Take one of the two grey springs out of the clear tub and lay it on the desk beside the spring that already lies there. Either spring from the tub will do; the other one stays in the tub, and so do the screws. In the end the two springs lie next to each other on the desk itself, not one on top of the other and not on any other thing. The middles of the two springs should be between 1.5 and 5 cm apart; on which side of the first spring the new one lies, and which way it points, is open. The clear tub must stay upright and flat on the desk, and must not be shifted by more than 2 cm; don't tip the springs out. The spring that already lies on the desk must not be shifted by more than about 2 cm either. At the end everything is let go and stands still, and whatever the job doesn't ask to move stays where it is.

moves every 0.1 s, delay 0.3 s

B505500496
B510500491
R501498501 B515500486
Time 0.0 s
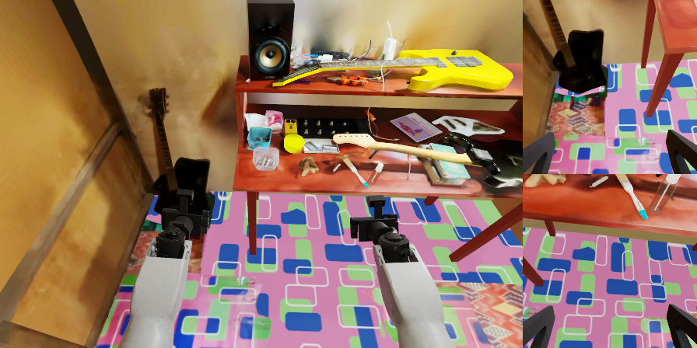C550 R590683359510561578599485499089e578651208 L446679362496559580599511497089e451651210 E500549

R501498501 B518500484
R500498501 B520500484
B520500484
B520500484
B520500484
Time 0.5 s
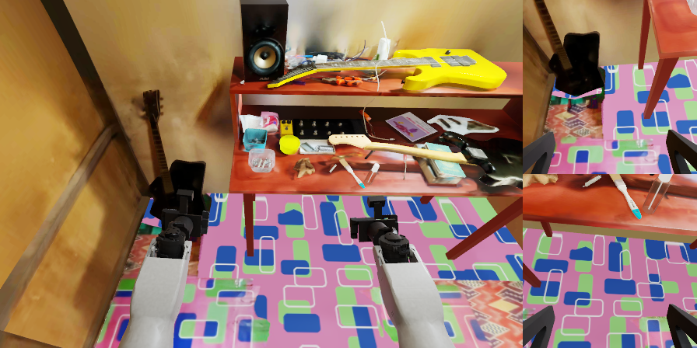C550 R591689361511561578599485498089e579658210 L447686365496559580599511497089e451658213 E500549

B520500484
B520499484
B520499484
B520499484
B520499484
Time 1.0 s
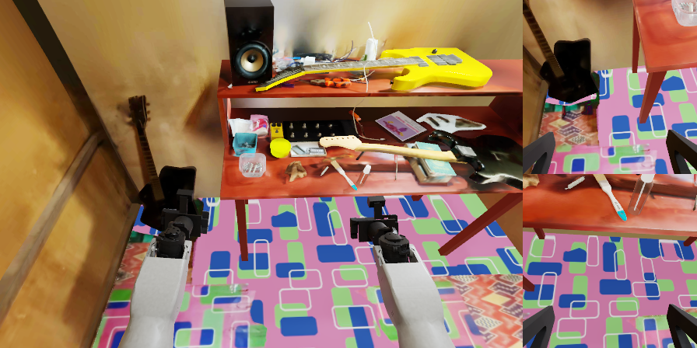C549 R592685361510561578599485499089e580653210 L448681364496559580599511497089e453653212 E500549

B520499484
B520498484
B520498484
B519498484
B519498484
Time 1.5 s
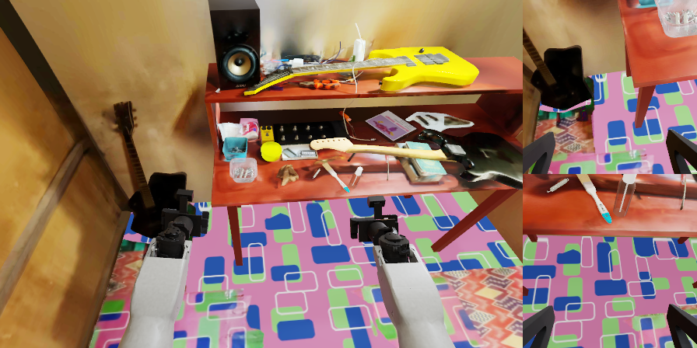C549 R590681364511561578599485498089e578649213 L446678368496559580599511497089e451650216 E500549

B519499484
B520499484
B520499484
B520499484
B520498484
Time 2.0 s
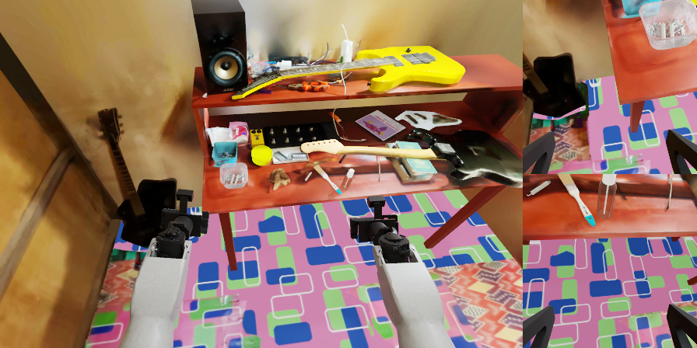C549 R590682360511561578599485497089e576650209 L446678365497559580599511496089e449650213 E500549

B520498484
B520498484
B520499484
B520499484
B520499484
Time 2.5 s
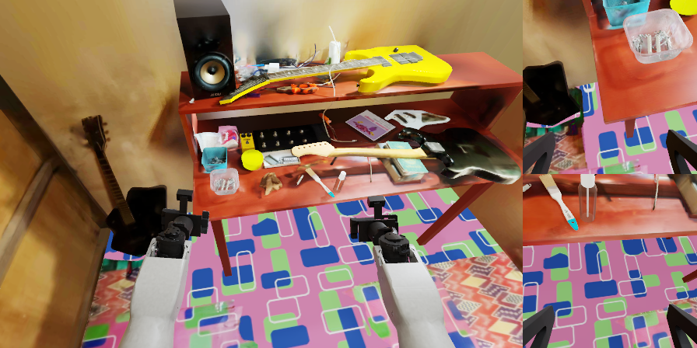C549 R590683363510561578599485499089e578651212 L446679366496559580599511497089e451651214 E500549

B520499484
B520499484
B520499484
B520499484
B520498484
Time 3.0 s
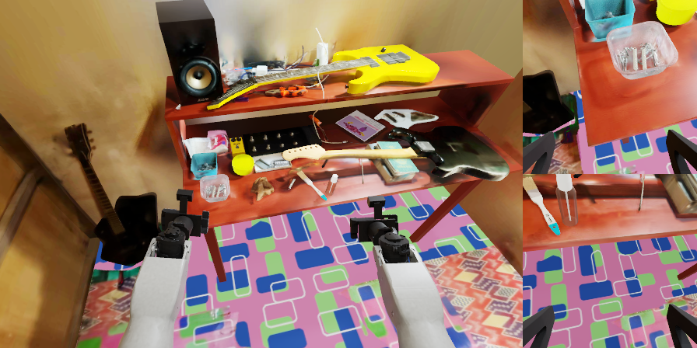C550 R594686363510561578599485499089e582654212 L450683367496559580599511497089e454654215 E500549

B520498484
B520498484
B520499484
B520499484
B521499484
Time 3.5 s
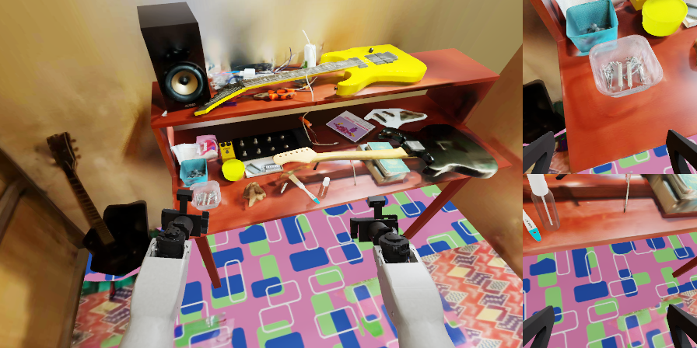C550 R591684360511561578599485498089e578653209 L447681363496559580599511497089e451653211 E500549

B521499484
B521499484
B520499485
B520499485
B515499489
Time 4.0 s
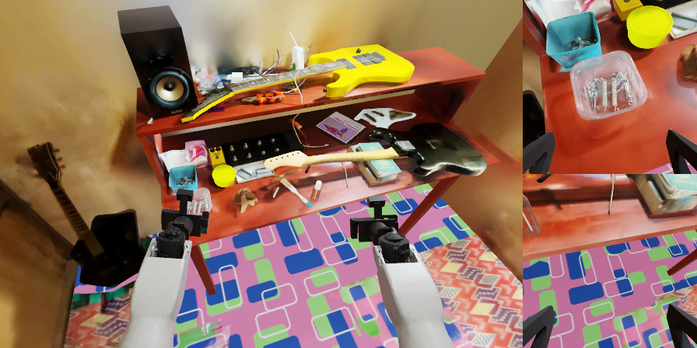C549 R589685361511561578599485498089e577653210 L445682365496559580599511497089e449653213 E500549

B510499494
B506499497
hold
hold
hold
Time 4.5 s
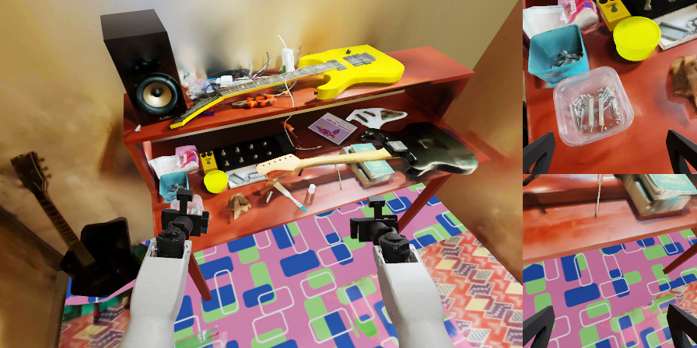C550 R590683360510561578599485499089e578651209 L446679363495559580599511497089e451651211 E500549

hold
L499500501497499499460
L497501503493499499460
L495499506488498498460
L494498509486498497463
L496492513492498497479
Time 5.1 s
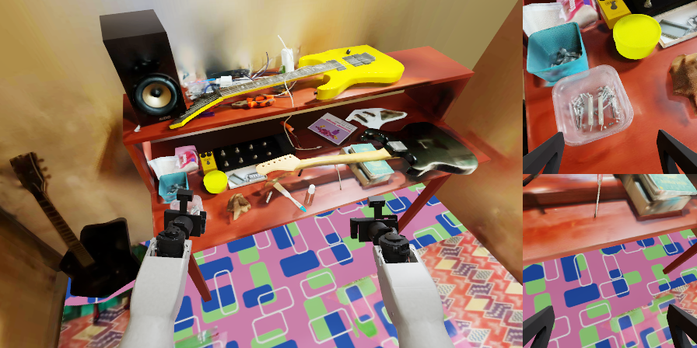C550 R589683360510561578599485499089e578651209 L445680362495563577599511498054e451651213 E500549

L495496510491498497494
L493502507485497496500e369460540
L484511504477497497500e350445554
L468513504470495498500e349430571
L463515506466494498500e355419582
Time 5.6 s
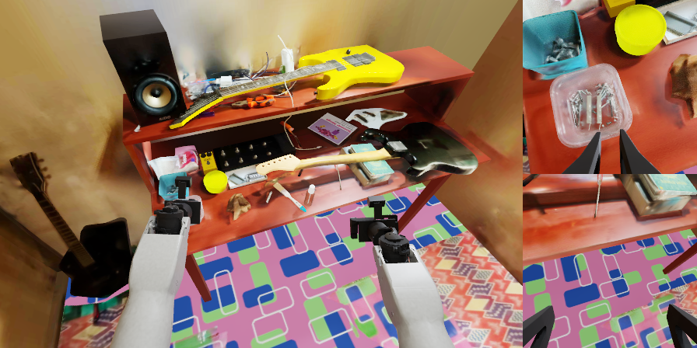C550 R589683360510561578599485499089e578651209 L448678368499573568600503498015e445649224 E500549

L458519505463494499500e366411588
L451526503463493500500e383413584
L440530501464492501500e400416579
L432530502469491503500e415422568
L432523501475491504500e429430555
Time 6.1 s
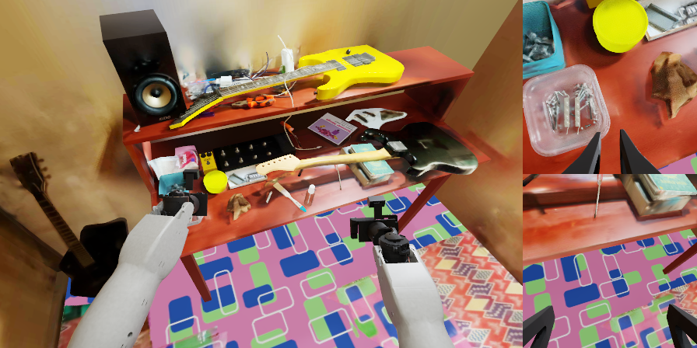C550 R589683360510561578599485499089e578651209 L453680372505582557600496496015e421640236 E500549

L435521503481491505500e444440545
L443518505487492504500e457450536
L452514508492494504500e470461527
L465507509496496503500e479471519
L480500510500497502500
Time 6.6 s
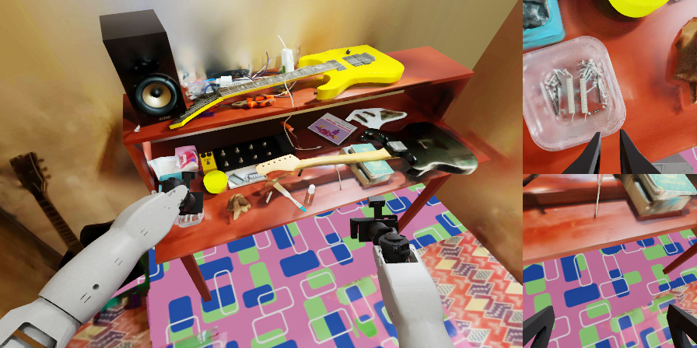C550 R589683360510561578599485499089e578651209 L443690372503594535600497500015e403625252 E500549

L493498509
L502505503e495491508
L505510499e494489508
L499506500
L493497507
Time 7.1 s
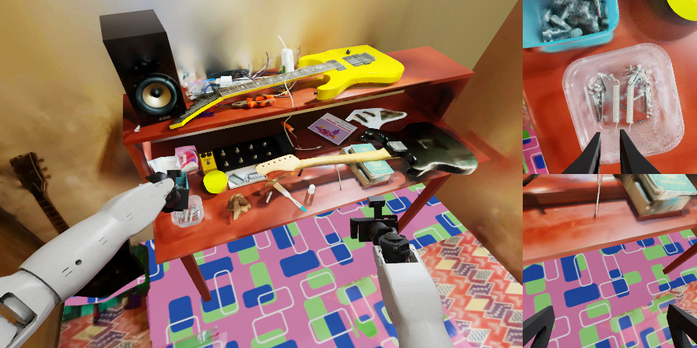C550 R589683360510561578599485499089e578651209 L433693374498595533600501505015e396615259 E500549

L494497505
Le495492505
Le495492505
L498497503
L497496504
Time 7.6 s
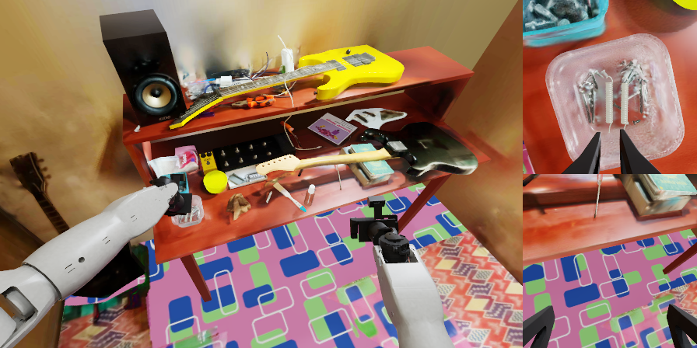C550 R589683360510561578599485499089e578651209 L434696374498595532600500504015e396613260 E500549

hold
L501503497
L501502498
hold
hold
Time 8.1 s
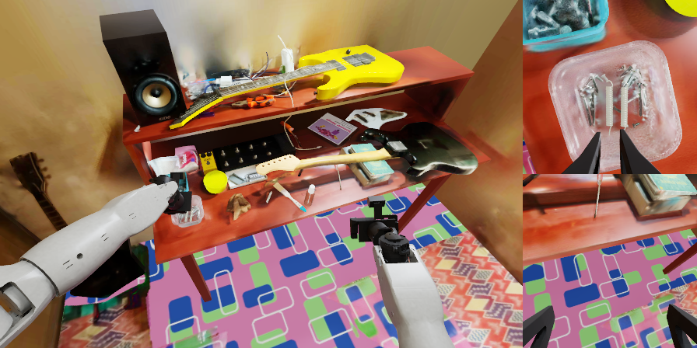C550 R589683360510561578599485499089e578651209 L434695375498595533600500504015e395611262 E500549

hold
L500505502
L500510504
L500515507
L503514508e507497512
L505510506e504495512
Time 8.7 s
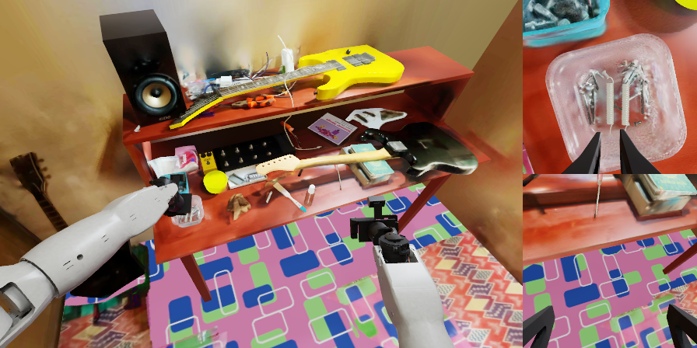C550 R589683360510561578599485499089e578651209 L432697375498595532600500505015e395611262 E500549

L502505507
L500502510
L501505506
L502506503
L504508501e501496506
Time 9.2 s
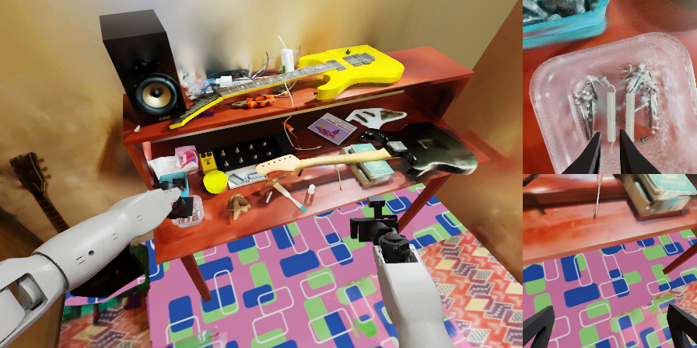C550 R589683360510561578599485499089e578651209 L432703377498595532600500505015e397611265 E500549

L502508501e501495507
L500503503
L500497506
L502498503
L502499502
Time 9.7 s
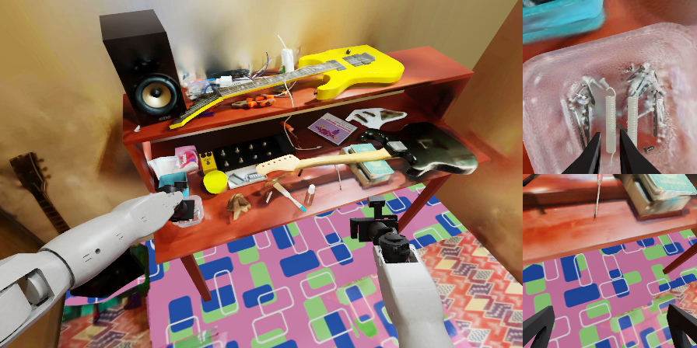C550 R589683360510561578599485499089e578651209 L433707377498595531600500505015e399610267 E500549

hold
hold
L502499501
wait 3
L501502501
L501505502
L501506502
L501507501
L501508500
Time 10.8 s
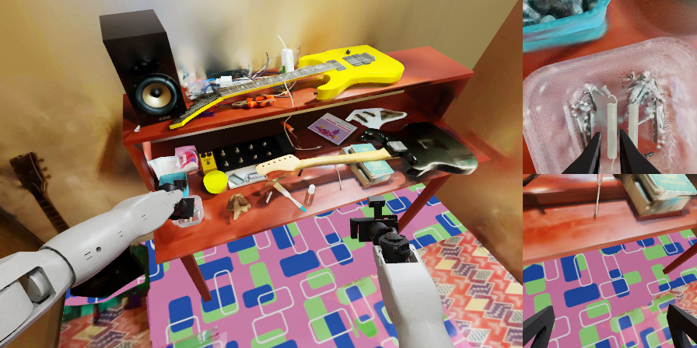C550 R589683360510561578599485499089e578651209 L433707378498595532600500505015e399610268 E500549

L500507499e500496504
L500504499e498495503
hold
L498500499
L498501498
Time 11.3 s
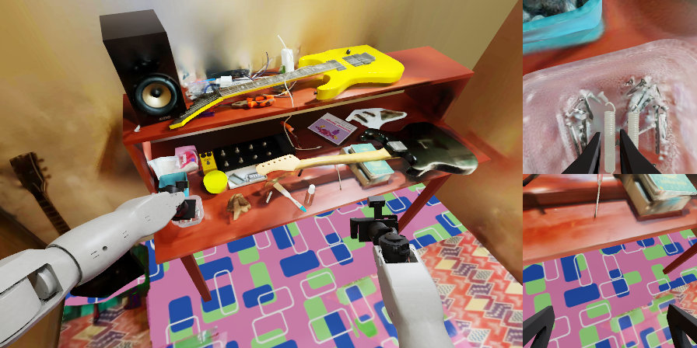C550 R589683360510561578599485499089e578651209 L434710379498595532600501504015e401611269 E500549

L499502498
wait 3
L500500500500500500485
L500500500500500500485
L500500500500500500493
L500500500500500499494
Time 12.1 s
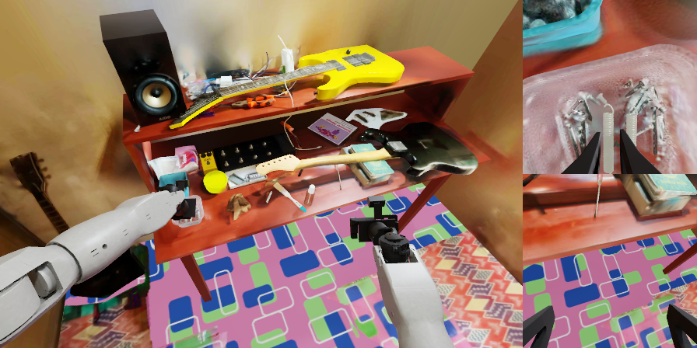C550 R589683360510561578599485499089e578651209 L434710379498595532600500505008e401610270 E500549

L500500500500500500494
L499496500
L497491500
L498479500
L496469500
L500460502501500500494
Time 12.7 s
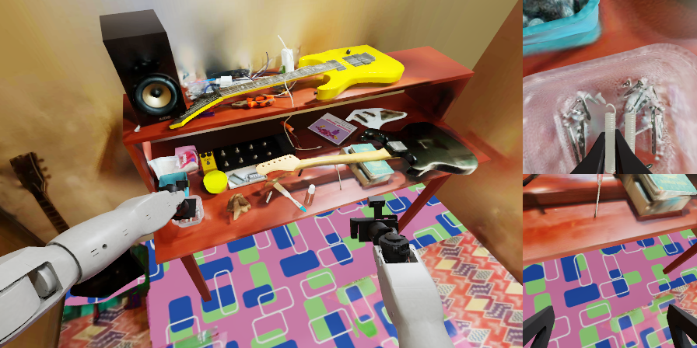C550 R589683360510561578599485499089e578651209 L435709379499595532600500504008e399609270 E500549

L503458503502501500494
L517467501504504499494
L527478499506505499494
L526486498505505500494e496493501
L531496497505506500494e501497503
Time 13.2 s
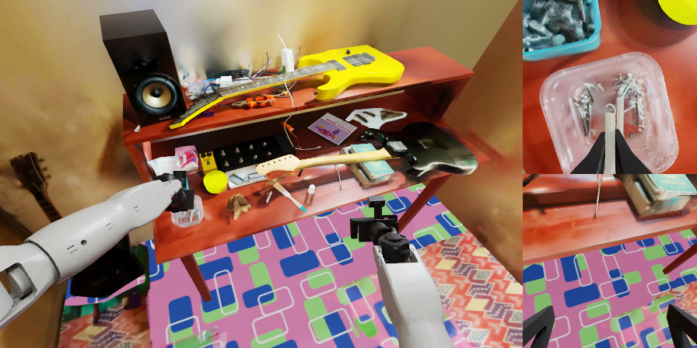C550 R589683360510561578599485499089e578651209 L437692379500594534600499503008e394605268 E500549

L534499498506506500494
L537497502508506499494
L527500499504505499494
L528502499503505499494
L531503500505506499494
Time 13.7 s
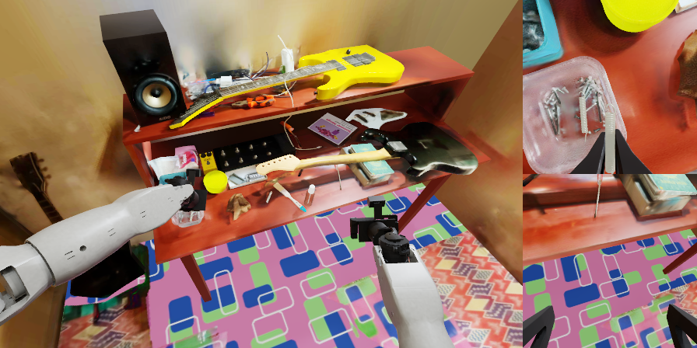C550 R589683360510561578599485499089e578651209 L451689378503589545600500494008e393604268 E500549

L538503499507507499494
L540504498506507499494
L544505499505507498494
L542504501506506498494e519516502
L540504502506506499494e520517501
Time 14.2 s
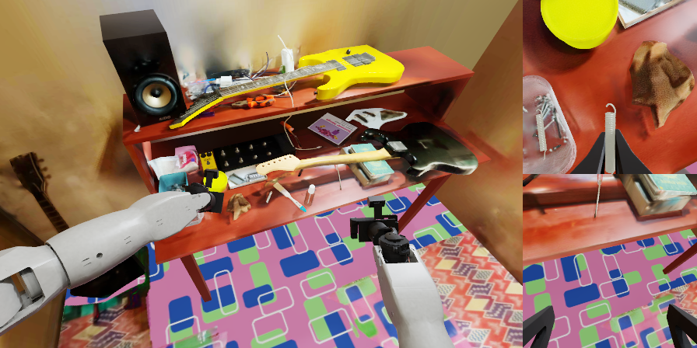C550 R589683360510561578599485499089e578651209 L466690378509585552599500484008e398608270 E500549

L540508500505506499494
L539508500504506498494
L539506504505505498494
L538506506505505499494
L538506507505505499494
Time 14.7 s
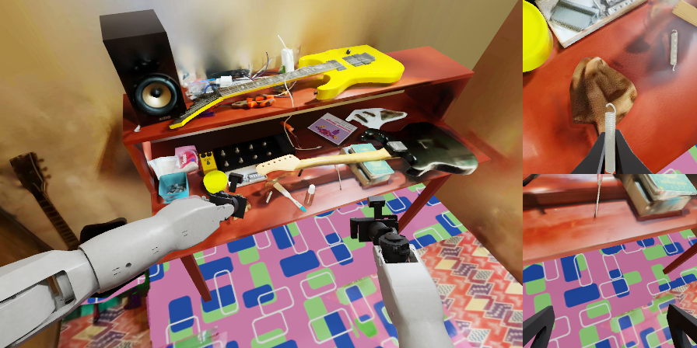C550 R589683360510561578599485499089e578651209 L486692379517579559596499474008e407614272 E500549

L539507507504505498494
L537506510504504498494e529513505
L530505510504503499494e525511504
L525507508503503499494
L520511506501503499494
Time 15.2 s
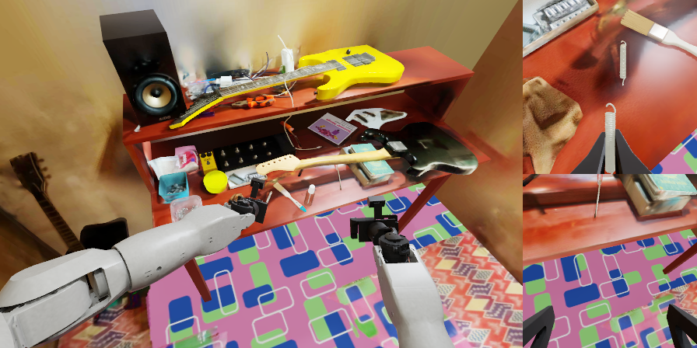C550 R589683360510561578599485499089e578651209 L503697382523574563594500466008e418618275 E500549

L514509508
L510506508501501500494
L507501505
L505501506
L503504506
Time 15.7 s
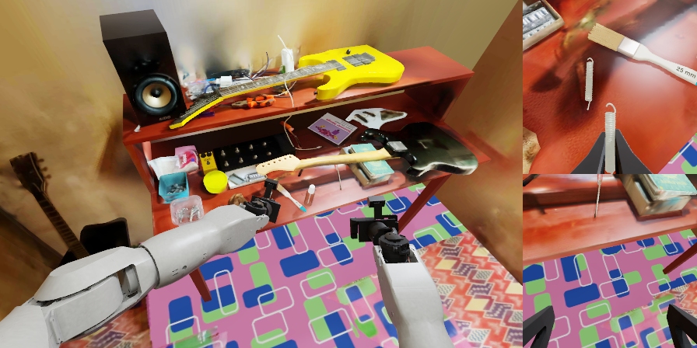C550 R589683360510561578599485499089e578651209 L512701385526572564593499463008e428621277 E500549

L504505506
L506503505
L507502505501501499494
L506503506
L502502504
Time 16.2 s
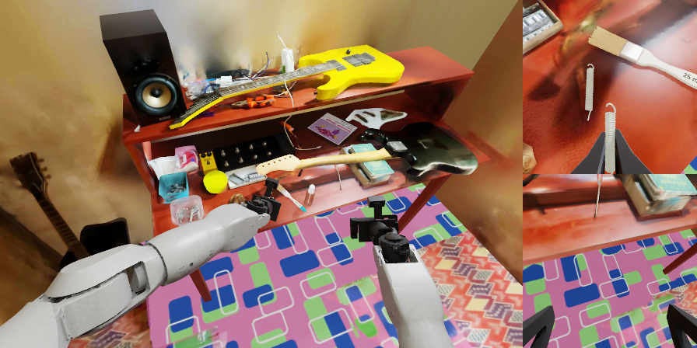C550 R589683360510561578599485499089e578651209 L513703387526572564593500463008e431621279 E500549

L501500502
hold
hold
L501498501
hold
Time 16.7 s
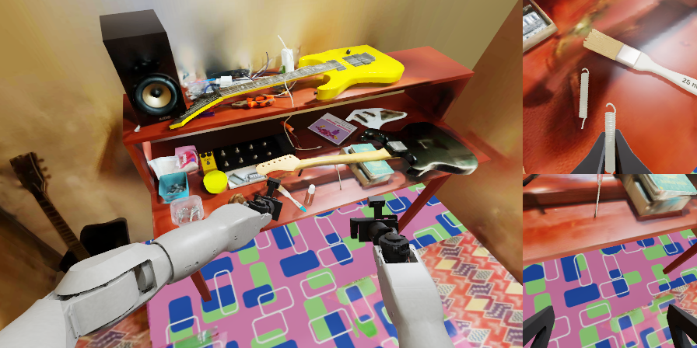C550 R589683360510561578599485499089e578651209 L514704389527571565593499462008e434621280 E500549

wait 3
L501502502500500500507
L502504504
L503503505
L503503505
L503504505
L503505506
L503506505
L503504504
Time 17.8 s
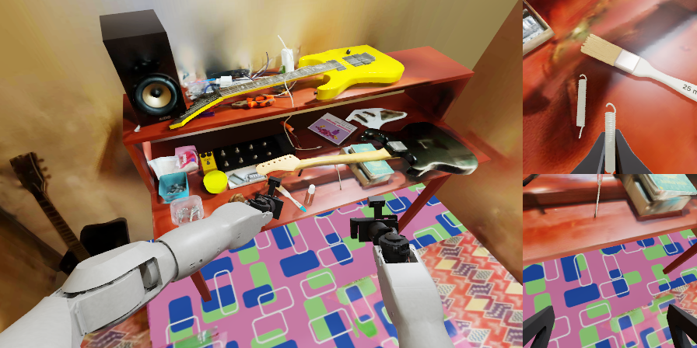C550 R589683360510561578599485499089e578651209 L515705391527571565593499462008e436621280 E500549

L503504503501499500500
L502504504
L502506504
L503506504
L503506504
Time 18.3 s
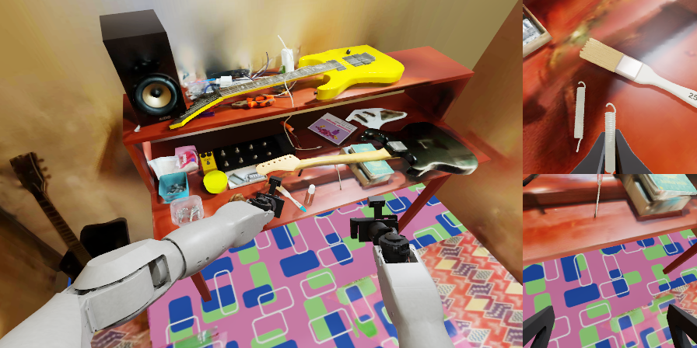C550 R589683360510561578599485499089e578651209 L516707394526571566593500463008e440622282 E500549

L503506504
L502506502
L500506499499499501500
L499505499
L500504498
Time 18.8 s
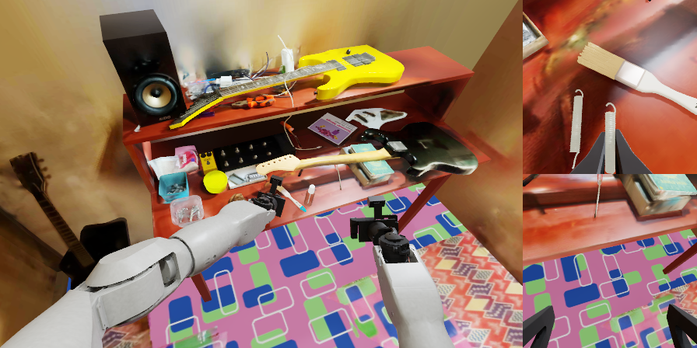C550 R589683360510561578599485499089e578651209 L517709396527570566593499463008e444622282 E500549

L499503498
L499504498
L498503498
L498503498
L498503498
L499503498
L499503498
L499503498
L499502499
L499502499
L499502499
L499502499
L500502499
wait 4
L500501499500500500515
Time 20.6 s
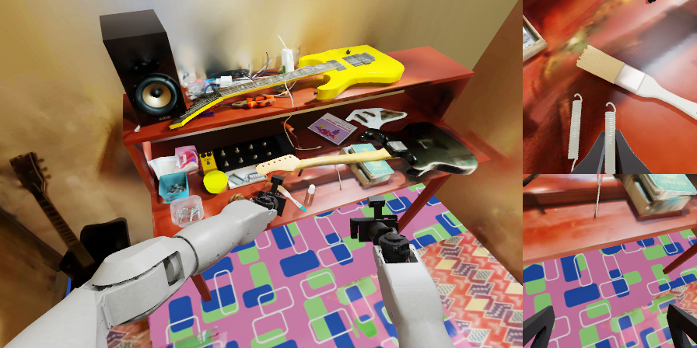C550 R589683360510561578599485499089e578651209 L518709397526570567593500464008e446622283 E500549

L500501499500500500515
L501497501501500499510
L501494505
L501494504
L502495503
L499494501
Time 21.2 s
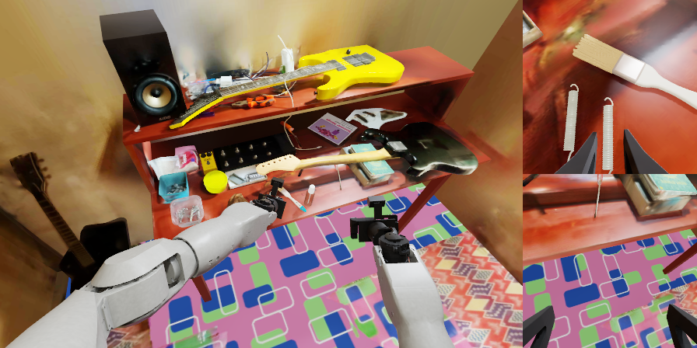C550 R589683360510561578599485499089e578651209 L518711395526571566593500464021e445622282 E500549

L498493499
L494488494
L491484491
L489477486
L487475480
L487472475
L485470475
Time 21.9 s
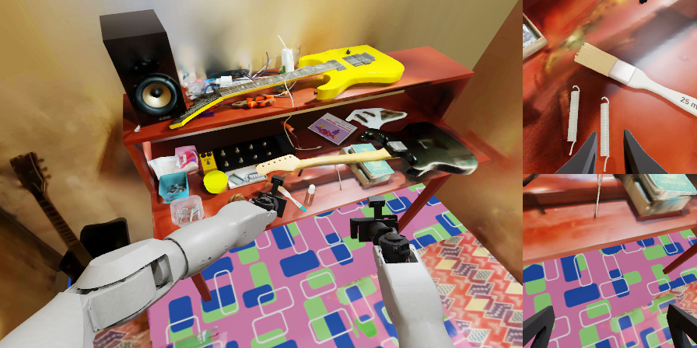C550 R589683360510561578599485499089e578651209 L517703392526570566593500463021e437621281 E500549

L490481485
L494494495e493503493
L496501500e501504495
L502502498
L504501498
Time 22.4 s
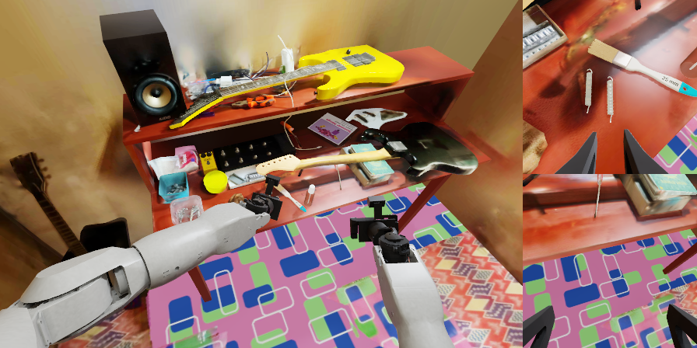C550 R589683360510561578599485499089e578651209 L511693384525571566593500464021e423620276 E500549

L503500499
L501499501
hold
hold
hold
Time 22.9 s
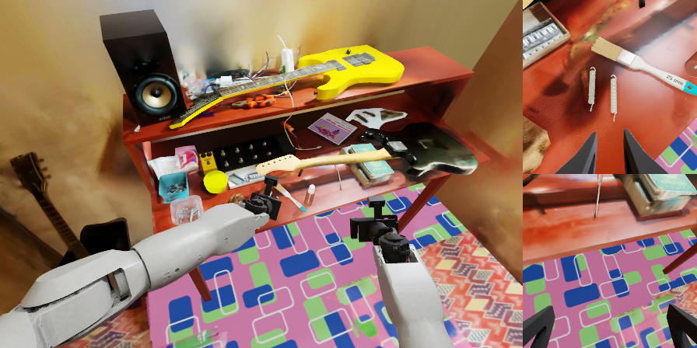C550 R589683360510561578599485499089e578651209 L512693383526571566593500464021e423621275 E500549

hold
hold
hold
hold
hold
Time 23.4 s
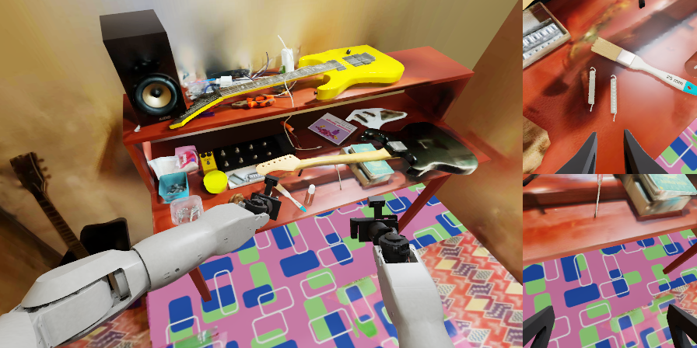C550 R589683360510561578599485499089e578651209 L511693383526571566593500464021e423621275 E500549

hold
hold
hold
hold
hold
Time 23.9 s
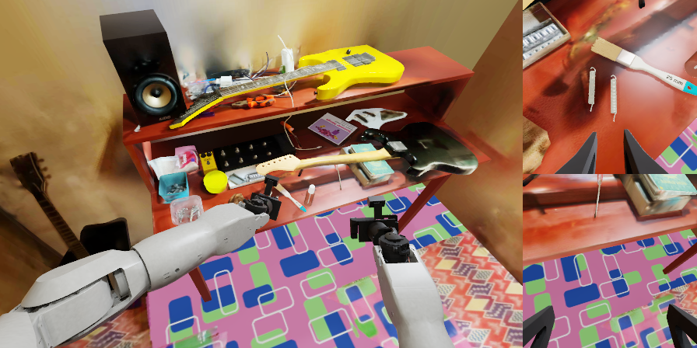C550 R589683360510561578599485499089e578651209 L512693383526571566593500464021e423621275 E500549

done
